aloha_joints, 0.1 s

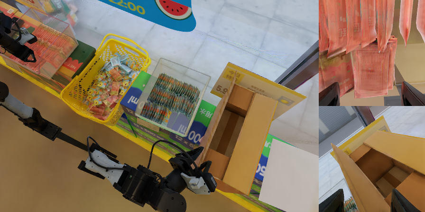R joints -89 62 99 -59 -64 9, 154 -501 593, 91 -39 -16, -42 -77 -49, 49. L joints 30 94 103 -92 5 34, 263 449 339, 14 -2 -99, -7 -100 1, 64. Camera 25 -426 1208, 32 17 -93, 46 -89 -1
[0.527, 1.638, 1.790, -1.614, 0.080, 0.597, 0.65, -1.552, 1.090, 1.733, -1.033, -1.122, 0.165, 0.50]

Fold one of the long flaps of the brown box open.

[0.527, 1.638, 1.789, -1.613, 0.080, 0.597, 0.65, -1.536, 1.005, 1.643, -1.028, -1.181, -0.228, 0.54]
